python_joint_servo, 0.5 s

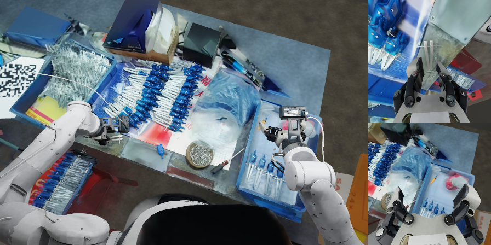R joints -77 -37 79 -136 -47 33 73, 452 -232 237, 81 14 -58, 17 -99 0, 126. L joints 77 -21 -58 -99 41 -53 -58, 344 398 31, 5 -13 -99, -96 -30 -1, 31. Camera 121 35 1001, 34 6 -94, 18 -98 0
right.servo_j([-1.346, -0.648, 1.371, -2.376, -0.826, 0.570, 1.280])
right.gripper.move(0.126)
left.servo_j([1.347, -0.375, -1.013, -1.728, 0.710, -0.930, -1.015])
left.gripper.move(0.031)

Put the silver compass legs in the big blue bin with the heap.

left.servo_j([1.310, -0.380, -0.943, -1.705, 0.749, -0.912, -0.967])
left.gripper.move(0.030)
